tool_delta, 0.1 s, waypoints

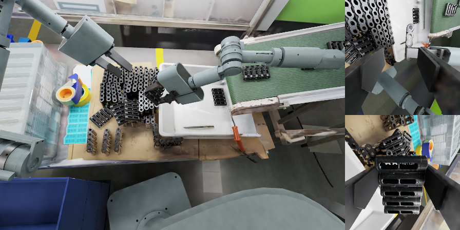R 2 551 336, -66 74 13, -70 -67 25, 64. L -113 472 380, 70 71 -5, 71 -70 -8, 51. Base. Head -21 67. Camera 792, 12 90 42, 99 -13 0

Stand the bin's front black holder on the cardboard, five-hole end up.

R514516516495506486487 L501509521498499502501 B500500500 E501499
